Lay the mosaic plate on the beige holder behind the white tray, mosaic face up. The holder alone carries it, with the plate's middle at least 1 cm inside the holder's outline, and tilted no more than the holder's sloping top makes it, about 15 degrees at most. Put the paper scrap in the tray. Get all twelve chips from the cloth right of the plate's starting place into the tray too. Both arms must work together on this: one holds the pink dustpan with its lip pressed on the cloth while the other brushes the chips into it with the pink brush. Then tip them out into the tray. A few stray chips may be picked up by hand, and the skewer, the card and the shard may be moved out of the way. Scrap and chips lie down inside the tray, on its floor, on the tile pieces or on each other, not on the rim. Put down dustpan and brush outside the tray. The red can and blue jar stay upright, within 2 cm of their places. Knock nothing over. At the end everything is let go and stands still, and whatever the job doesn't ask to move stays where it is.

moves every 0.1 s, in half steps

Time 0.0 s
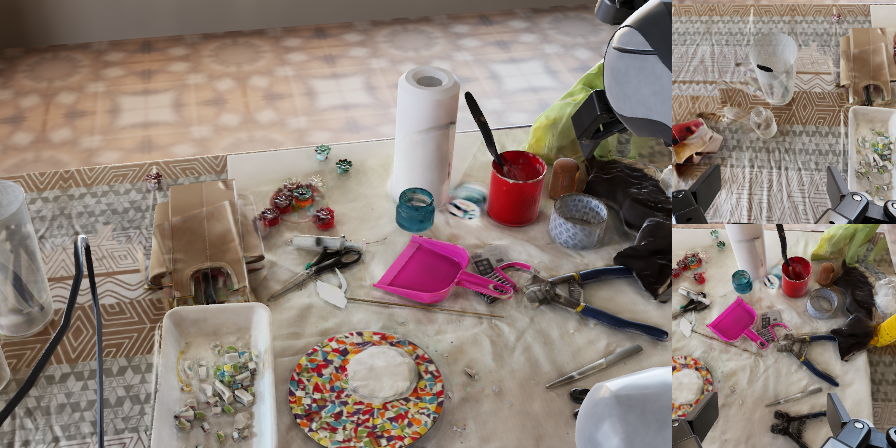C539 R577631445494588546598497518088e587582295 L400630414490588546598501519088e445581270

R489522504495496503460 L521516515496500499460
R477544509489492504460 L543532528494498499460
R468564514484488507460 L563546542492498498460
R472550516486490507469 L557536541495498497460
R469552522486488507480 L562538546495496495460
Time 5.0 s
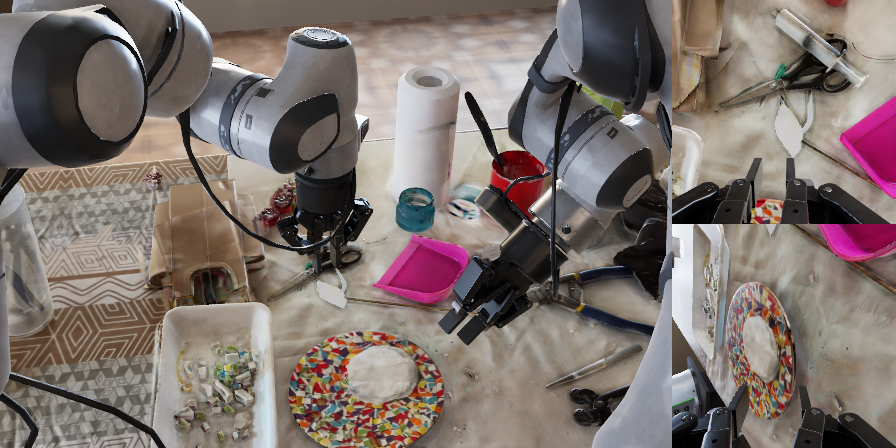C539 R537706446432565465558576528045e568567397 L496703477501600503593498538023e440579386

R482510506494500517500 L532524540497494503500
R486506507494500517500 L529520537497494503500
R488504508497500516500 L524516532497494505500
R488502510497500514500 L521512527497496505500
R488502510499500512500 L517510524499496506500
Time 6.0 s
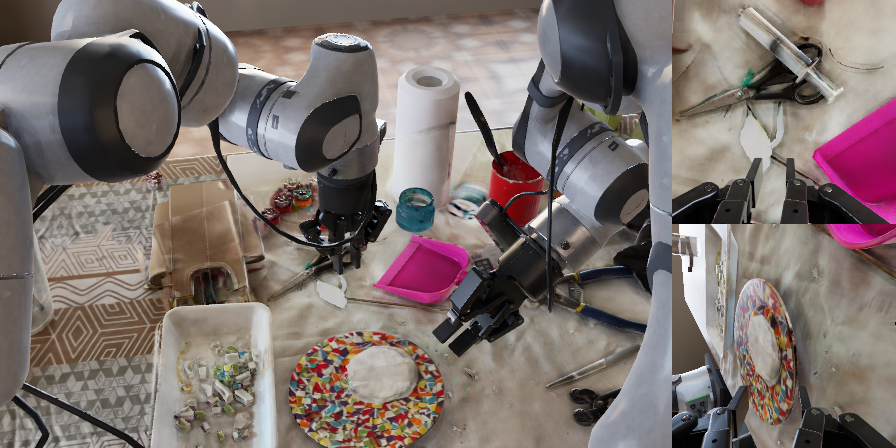C539 R535709445427556461551582524045e566572404 L503709483502600499591498540023e443588394

R492494510501502506500 L503498513
R492492510501502506500 L500496510501498506500
R494492511501502506500 L498496510501498506500
R496494509 L498496510501498506500
R498498508 L500496508
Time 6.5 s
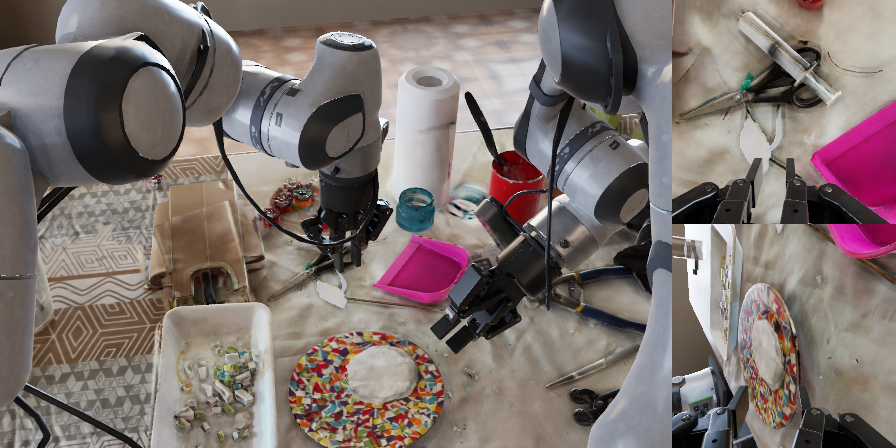C539 R534708446426555462549584524045e567573405 L503709484501600500591500541023e444589394

L501498504
hold
hold
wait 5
R497508497 L499504504
R495516497 L496510509
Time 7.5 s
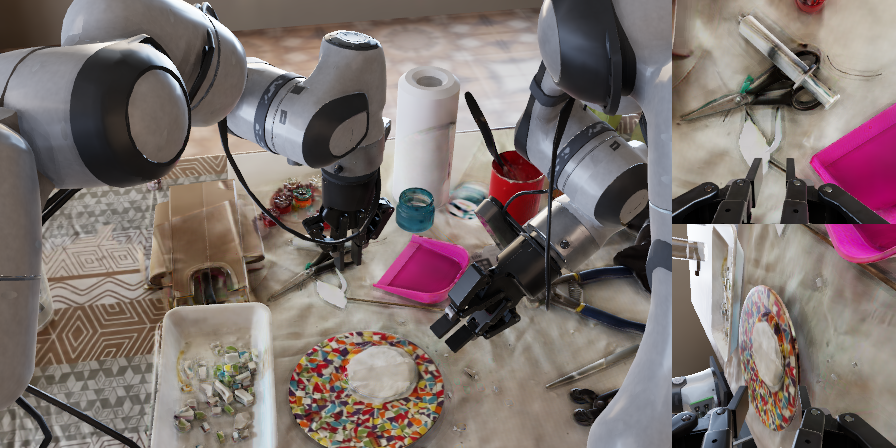C539 R534708446425554462549584524045e567573406 L503709484499600500591501541023e445590394

R493524494 L495516515
R493532494 L493520521
R493536494 L493522523
R495538497 L495522523
R485530495 L495522522
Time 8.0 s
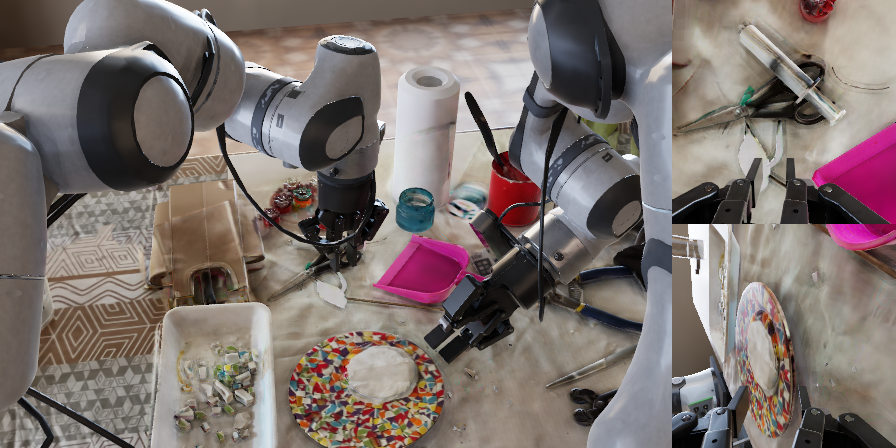C539 R531712444424553461547585523045e565576408 L501712487499600500590501543023e445592396

R477522493502500498500 L497522522
R470514489502500500500 L498522518
R467510485 L500520518
R465510480500500500500 L501520515500506498500
R460506475 L501520513500506498500
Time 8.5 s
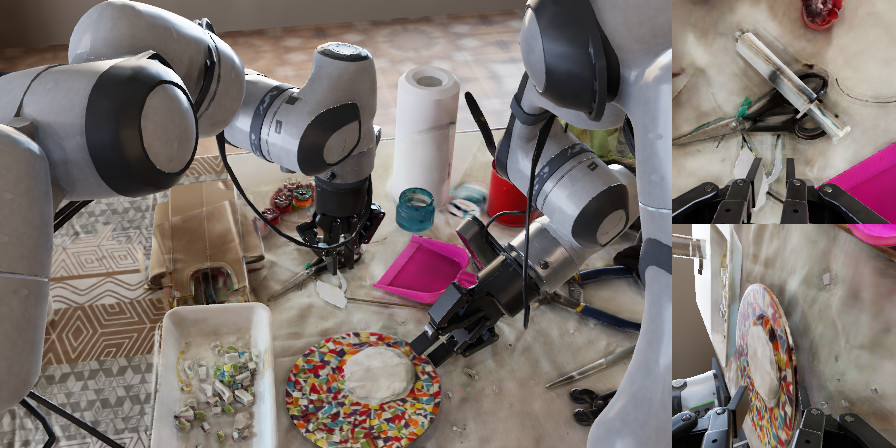C539 R527714443423551461545586523045e564577409 L500715489499600499590501543023e445595398

R457504472500500502500 L502520511500506498500
R455504470500500502500 L502522511500508498500
R457502470 L504520509502508498500
R463502472500500500500 L504518509502508498500
R469502475 L506516510502506498500
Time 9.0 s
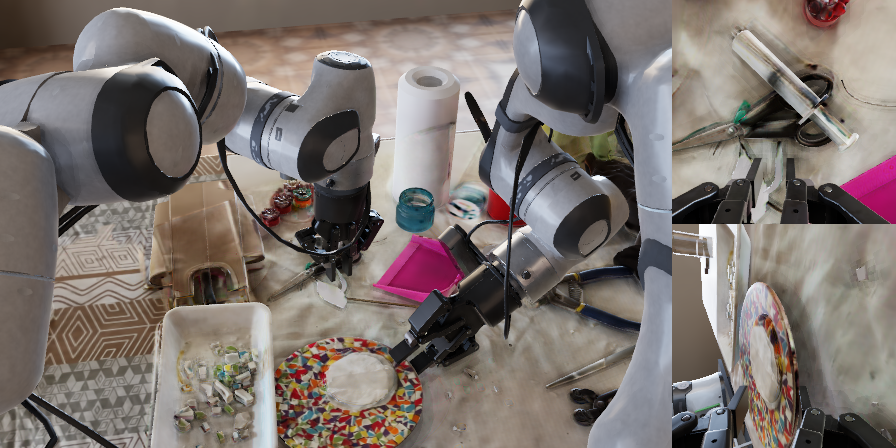C539 R519714440422548460543588522045e563577409 L500719490498600498590502543023e445598399

R476500478 L506510510503506497500
R476498480500500500500 L506510510503506497500
R472496478 L506510510503506497500
R468496477500500502500 L506510510503506497500
R467496474 L506512510503506497500
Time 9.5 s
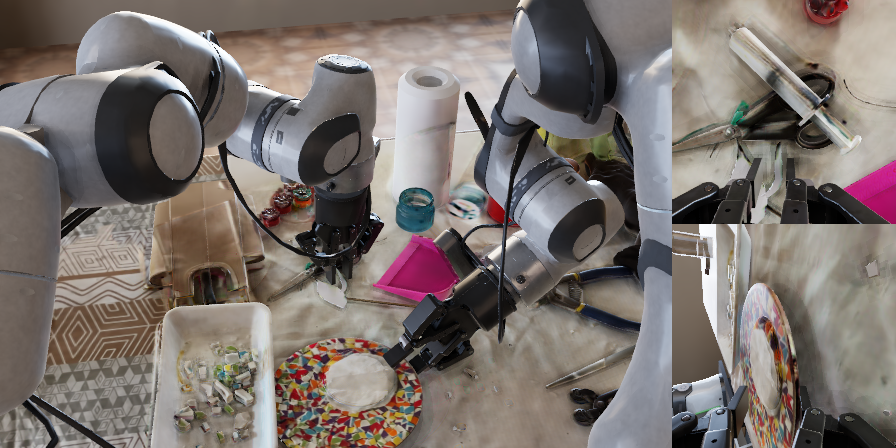C539 R517715439422548460543588521045e562577409 L500721489498600498590502543023e446599400

R469494475 L506510510505506497500
R474494478 L506508511505506497500
R479494481 L506506511505506497500
R483494484 L506504511505506497500
R485494484 L506504511505506495500
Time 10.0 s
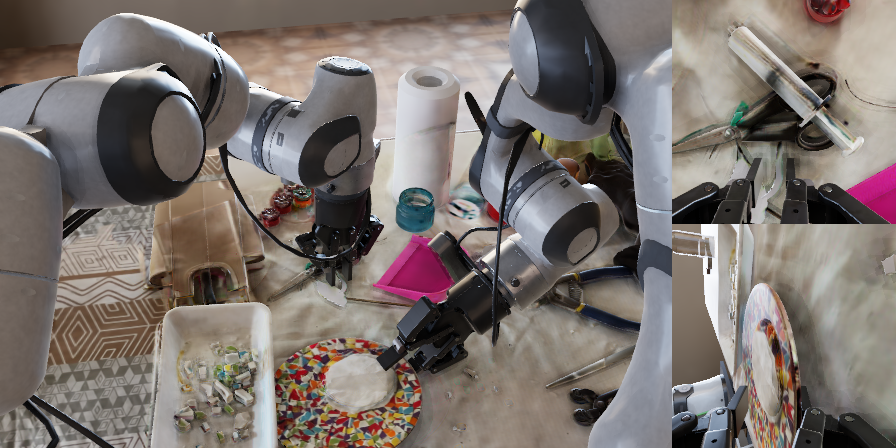C539 R515715438421547460542588521045e562577409 L500721490498600498590503543023e446599400

R485494484 L506504511505506495500
R487494485 L505504507503504497500
R490492488 L503504503
R495492493
R500492498
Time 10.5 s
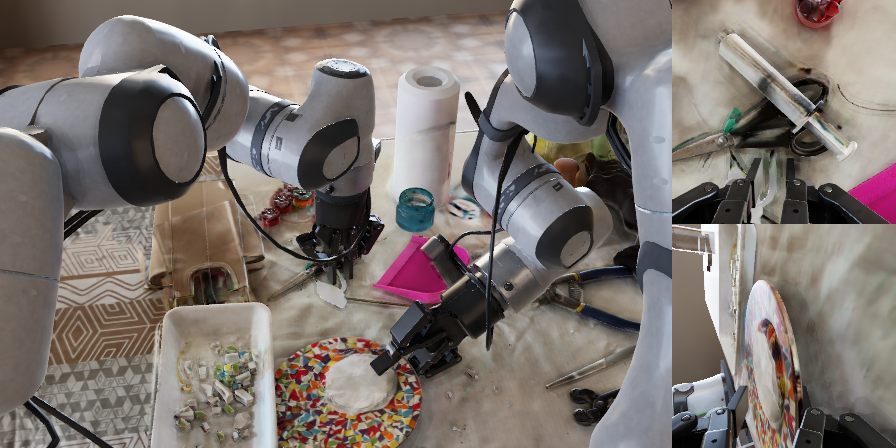C539 R513715436422547459542588521045e561577408 L500722491499600500591501541023e446600400

R504494501
R503496503
R503498503
R505500505
R505502505
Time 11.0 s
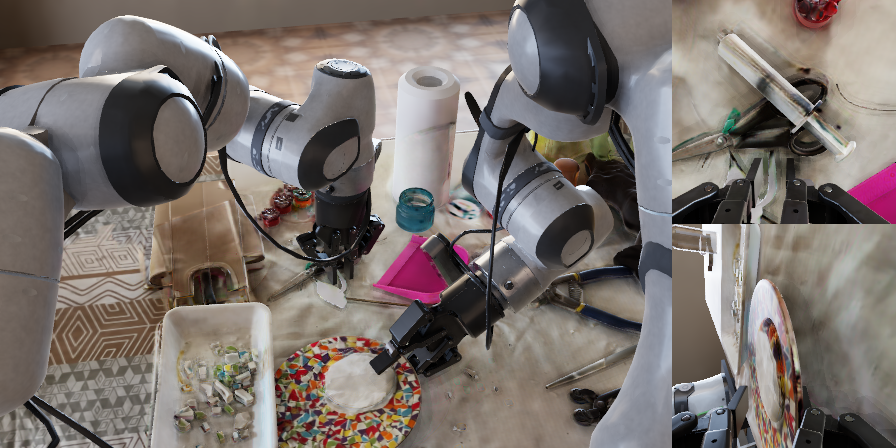C539 R513714435422547460542588522045e561576407 L500722491499600500591501541023e446600400

R505502505
R505502505
R505502505
R505502505
R503502505498500500460 L500498498500500500476
R503500503498500500460 L500498498500500500476
R502500502498500502460 L500498498500500500479
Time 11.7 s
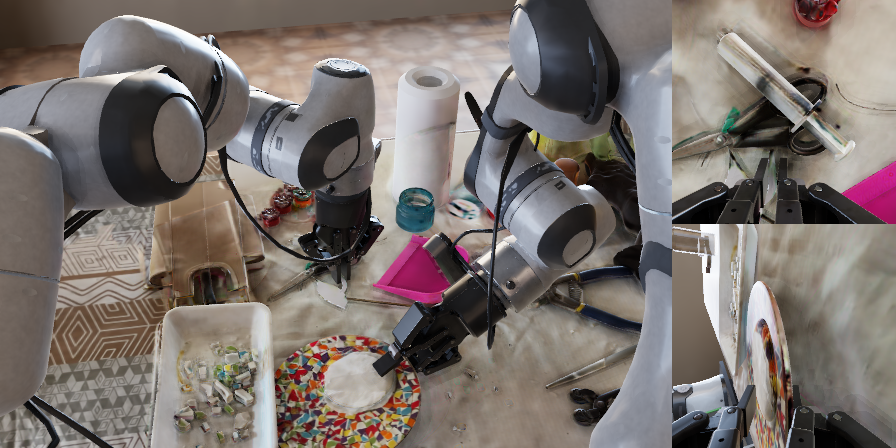C539 R514714436421548461543588522028e561576407 L500722491500600500591500541009e446600400

R498498500498500502468 L500500498500500500488
R497498497498498502477 L498500498500500500494
R497500497498498500478 L498500500500500500494
R497500497498498500478 L498500500500500500494
R497500497
R497500497
R497500497
R497500497
R500492500497498505490 L498470500
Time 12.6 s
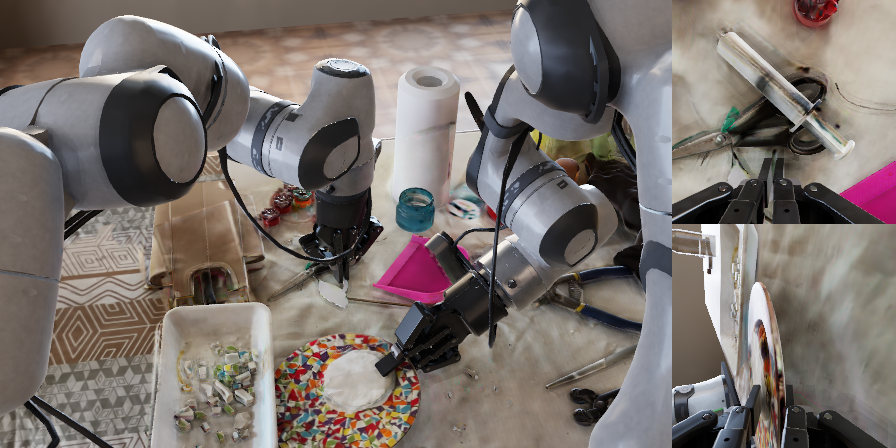C539 R514714436421547461542588521022e562576407 L500722491500600500591500541006e446599400

R506484501494498511490 L498440500
R511478504492498517490 L493420494500506500494
R517476506491498521480 L486410489500512502494
R525476509489498522482 L471424471497524503494
R530468513488500528483 L458444456495534503494
